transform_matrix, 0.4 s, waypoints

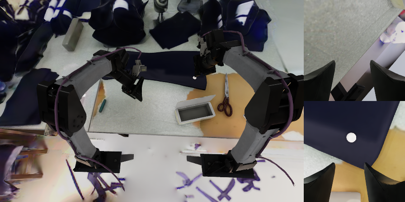R 453 -216 93, 38 12 -92, 18 -98 -5, 48. L 303 120 110, -19 -58 -79, -47 -65 59, 58. Camera 41 7 695, 38 6 -92, 2 -100 -6
right matrix: 0.906 0.185 0.381 0.453 0.150 -0.981 0.119 -0.216 0.396 -0.050 -0.917 0.093; gripper: 0.048
left matrix: 0.860 -0.475 -0.186 0.303 -0.486 -0.654 -0.580 0.120 0.154 0.589 -0.793 0.110; gripper: 0.058

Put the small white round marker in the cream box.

right matrix: 0.888 0.206 0.411 0.473 0.183 -0.979 0.094 -0.209 0.422 -0.008 -0.907 0.072
left matrix: 0.908 -0.395 0.139 0.294 -0.364 -0.909 -0.202 0.269 0.206 0.133 -0.969 0.093; gripper: 0.045
